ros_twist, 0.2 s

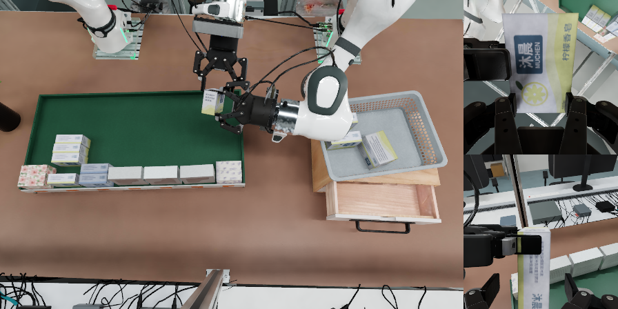R 474 -5 395, 81 -14 -57, -21 -98 -6, 81. L 518 -18 421, -22 -97 -7, 81 -14 -57, 54. Camera 880 48 1071, -32 -1 -95, -2 100 0

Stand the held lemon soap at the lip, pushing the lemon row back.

right_twist: {linear: {x: -0.001, y: -0.002, z: 0.001}, angular: {x: 0.00, y: 0.00, z: 0.00}}
right_gripper: {position: 0.041}
left_twist: {linear: {x: 0.000, y: 0.000, z: 0.000}, angular: {x: 0.00, y: 0.00, z: 0.00}}
left_gripper: {position: 0.014}
